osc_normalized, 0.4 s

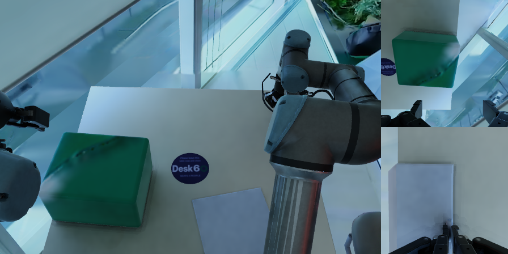R 784 -322 27, 0 0 -100, 3 100 0, 8. L 377 344 425, 48 1 -88, 1 100 2, 88. Camera -120 13 975, 66 -1 -75, -2 -100 0

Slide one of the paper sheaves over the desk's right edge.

[-0.001, -0.004, 0.003, 0.000, 0.000, 0.000, 1.00, 0.000, 0.000, 0.000, 0.000, 0.000, 0.000, -1.00]
